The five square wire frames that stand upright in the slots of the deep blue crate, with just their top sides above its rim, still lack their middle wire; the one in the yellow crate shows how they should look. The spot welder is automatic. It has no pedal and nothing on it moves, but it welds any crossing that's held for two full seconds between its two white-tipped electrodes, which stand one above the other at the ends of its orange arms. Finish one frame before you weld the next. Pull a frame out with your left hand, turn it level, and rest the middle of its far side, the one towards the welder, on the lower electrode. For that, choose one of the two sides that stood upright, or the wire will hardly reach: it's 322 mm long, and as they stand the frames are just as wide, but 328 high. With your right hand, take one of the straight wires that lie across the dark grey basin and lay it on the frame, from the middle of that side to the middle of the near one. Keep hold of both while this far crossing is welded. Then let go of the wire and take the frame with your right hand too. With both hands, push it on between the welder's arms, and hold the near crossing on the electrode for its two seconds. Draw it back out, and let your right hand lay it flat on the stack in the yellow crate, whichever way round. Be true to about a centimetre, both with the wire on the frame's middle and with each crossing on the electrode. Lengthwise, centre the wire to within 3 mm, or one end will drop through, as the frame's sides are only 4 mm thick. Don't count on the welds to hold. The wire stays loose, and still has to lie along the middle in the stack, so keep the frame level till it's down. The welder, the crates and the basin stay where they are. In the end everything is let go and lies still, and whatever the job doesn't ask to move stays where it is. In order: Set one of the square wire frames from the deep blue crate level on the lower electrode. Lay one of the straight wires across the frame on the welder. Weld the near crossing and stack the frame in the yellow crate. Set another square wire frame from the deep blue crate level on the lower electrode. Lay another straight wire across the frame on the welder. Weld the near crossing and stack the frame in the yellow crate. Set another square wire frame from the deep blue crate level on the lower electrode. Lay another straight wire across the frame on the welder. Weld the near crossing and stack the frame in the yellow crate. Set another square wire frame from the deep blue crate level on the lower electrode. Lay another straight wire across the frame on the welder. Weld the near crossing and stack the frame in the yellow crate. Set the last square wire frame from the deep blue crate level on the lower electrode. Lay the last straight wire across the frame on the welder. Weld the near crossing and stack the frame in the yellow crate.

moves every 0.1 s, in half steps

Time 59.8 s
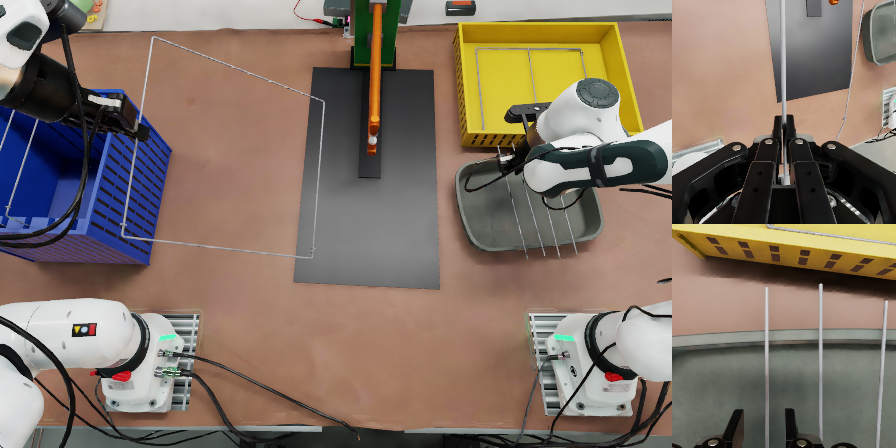C571 R600735372497600509600502509030e629587288 L421632337543590510590459486006e380601215

R500500506 L618666487491494454493
R500500506 L610668492491494456493
R498502504 L604666494491496458493
R498502504 L602664496489496460493
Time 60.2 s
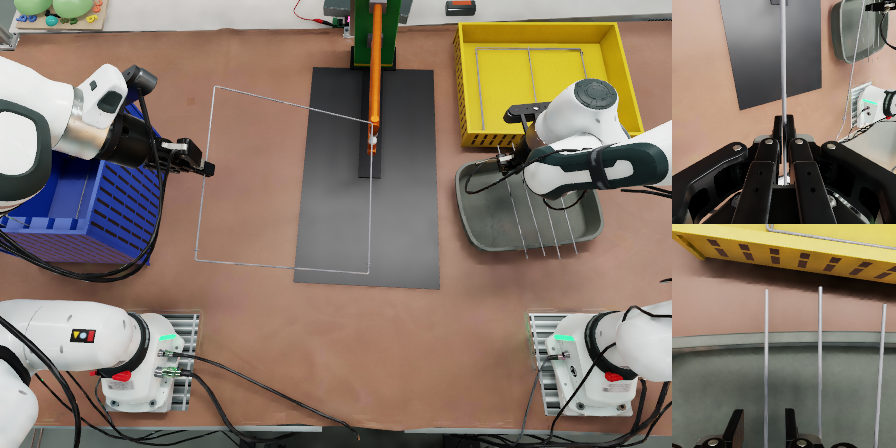C571 R600735372498600510599501510030e629587288 L438658334561579506579440488006e377603212

R498502504 L602662496487496460493
R500502504 L604662500485498462493
R502500504 L608666506483498462493
R502500504 L610672508481500464493
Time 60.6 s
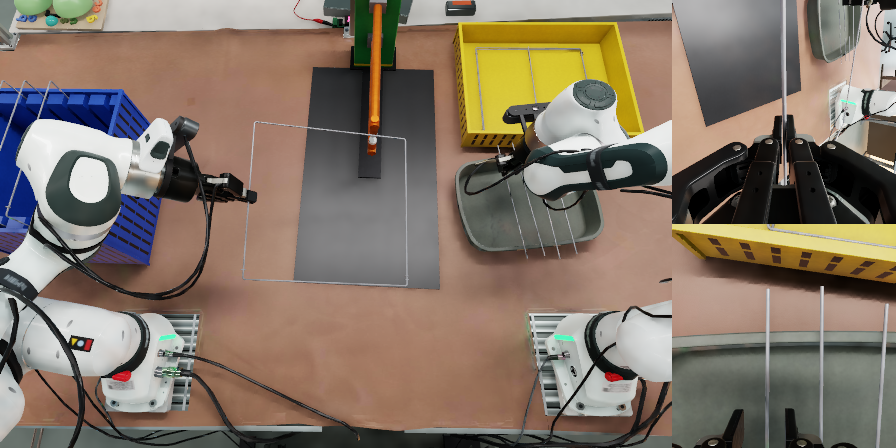C571 R600735372498600510599501510030e629587289 L452681331575566503565425488006e373597221

R500498504 L608668512479500466493
L604666514477500469493
L592646520479500474493
L585624526480498478493
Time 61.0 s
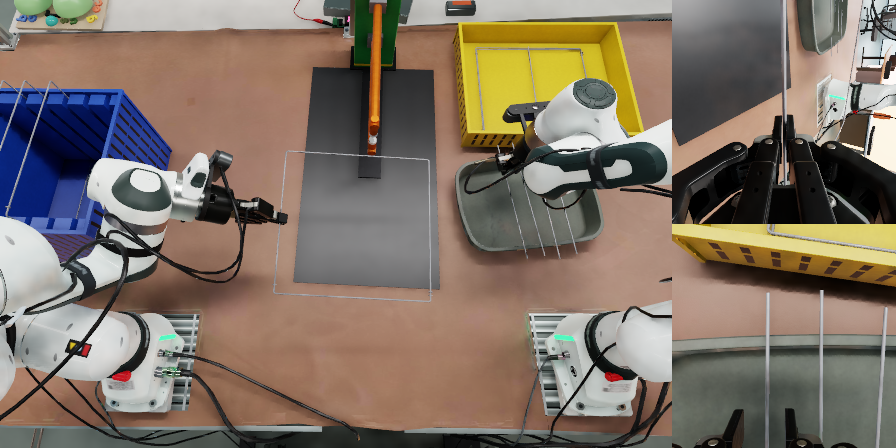C571 R600735373498599510599501510030e629587289 L464703328584554497553416491006e378585249

L571588532484496482493
L559562531486494486493
L543534529490494490493
L531514527492492492493
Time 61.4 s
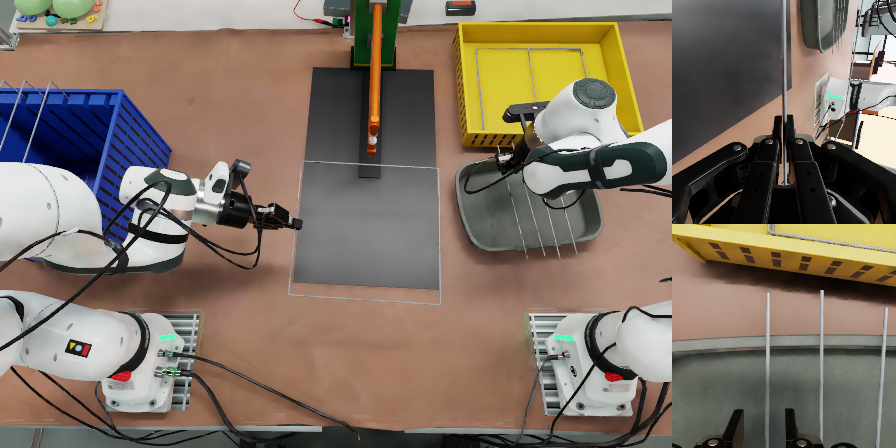C571 R600735373498599510599501510030e629587289 L469713329587550493549413494006e384584269

L523502525494492494493
L518498522496492494493
L516498520496492494493
L516498520496492494493
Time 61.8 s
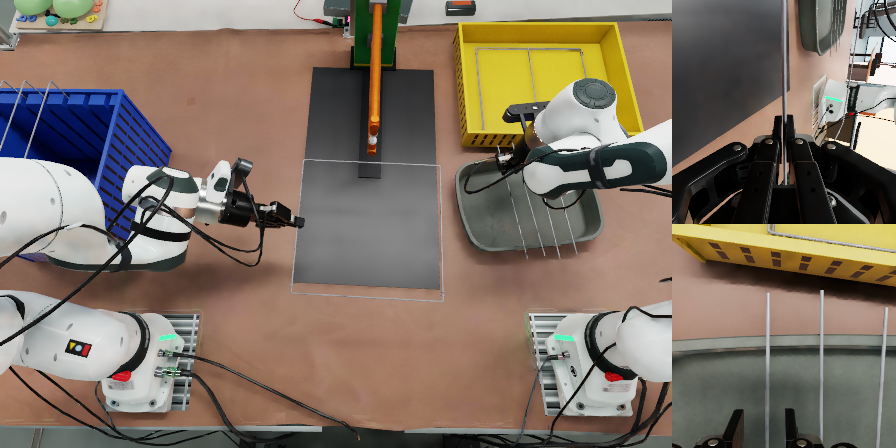C571 R600735373498599510599501510030e629587289 L471713331587549494548413495006e384584271

L514500516496494496493
L510504510496496498493
L506506506
L502506504
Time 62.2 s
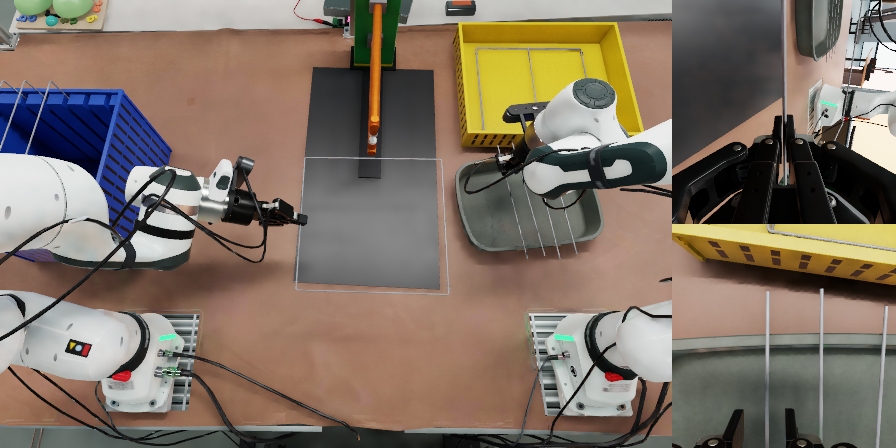C571 R600735373498600510599501510030e629587289 L472713332588547495547412497006e385584272

L500504504
hold
hold
hold
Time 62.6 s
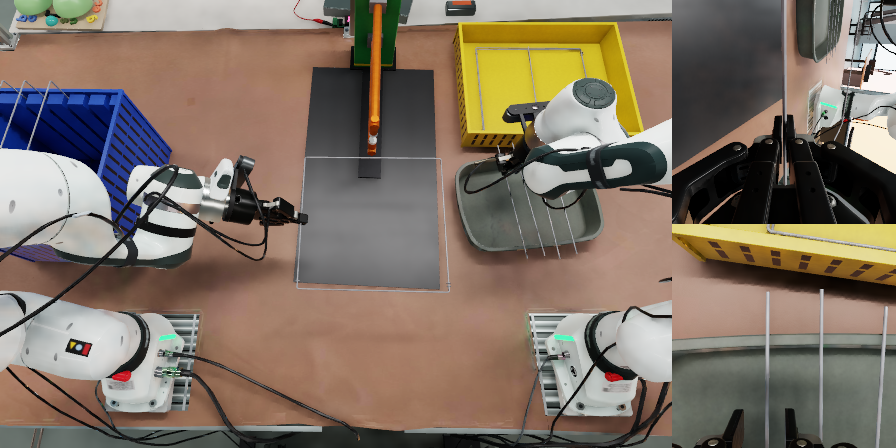C571 R600735373498600510599501510030e629587289 L473713333588547495547412498006e385584274

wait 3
R500508500 L498498504
R500516500 L498500510
R500532500 L497500524
R500546502 L497502536500502500493
R500550504 L497506546
R498548506 L497512550498506502493
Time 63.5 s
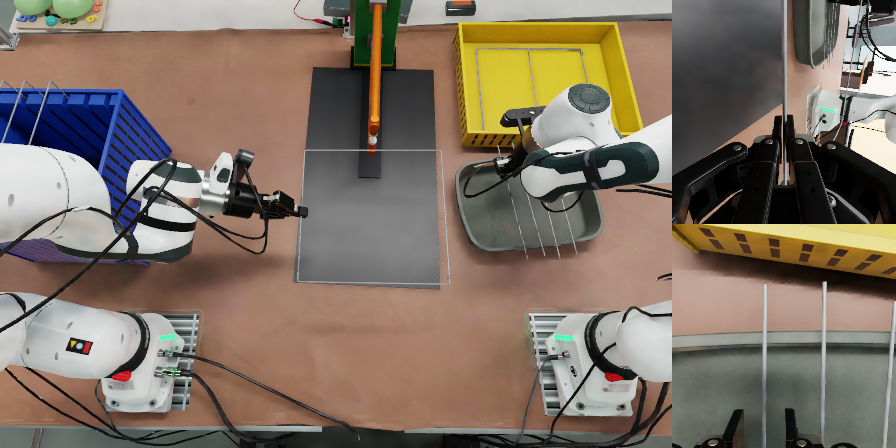C571 R601739372499600509599500511030e628588293 L473712337588547497547412497006e385585276

R498534506 L497516554498506502493
R496518508 L497518554496506504494
R496508508 L497522548496506504493
R496502508 L497524542494506504493
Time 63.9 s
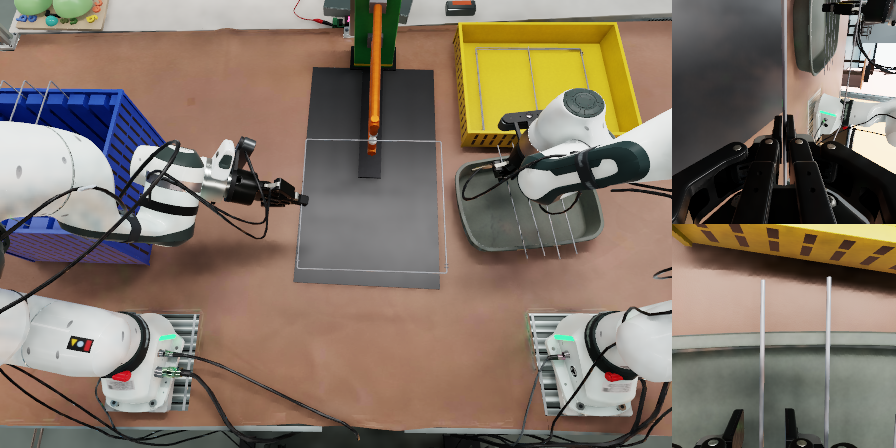C571 R601743372499600508599500511030e627590296 L473713345588547496547412495006e385586283

R498500506 L497526532494506504493
R498502504 L498526522494506504493
R498502504 L496520514494504504493
L496516506496504504493
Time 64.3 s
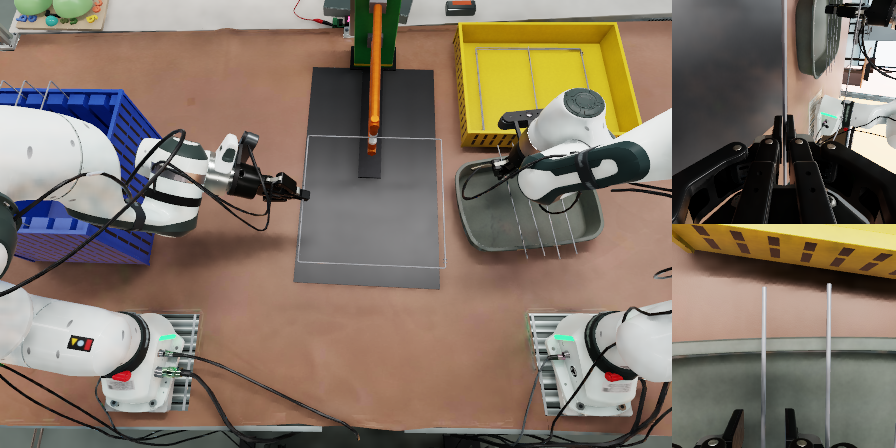C571 R600742373498600510599501510030e627590296 L473715348588547494546412496006e386587288

R500504498 L494512502496504504494
R500504498 L492510500496504504494
L492508500498504504494
L492508500
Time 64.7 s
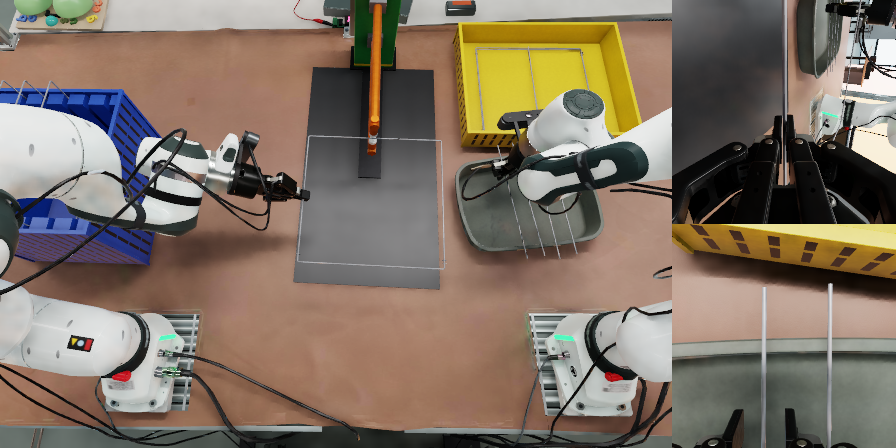C571 R600743373498600510599501510030e627590297 L473715348588547494547412496006e386587289

L494508500
L498506500
hold
hold
